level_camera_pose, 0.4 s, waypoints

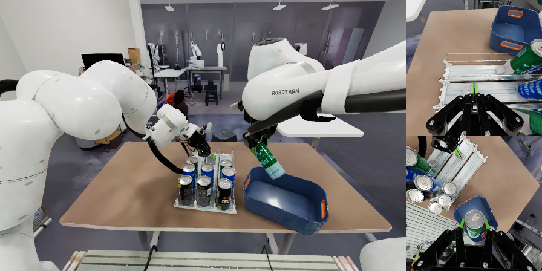R 201 322 515, 14 96 23, 85 -23 48, 53. L 44 500 706, 69 71 -10, -14 0 -99, 1. Camera 569, 0 47 88, 100 1 0
R550580379514596523585477548053 L511625426569571490486500401001

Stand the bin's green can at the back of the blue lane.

R540572384508590544593477530012 L511625426569572489486499401000
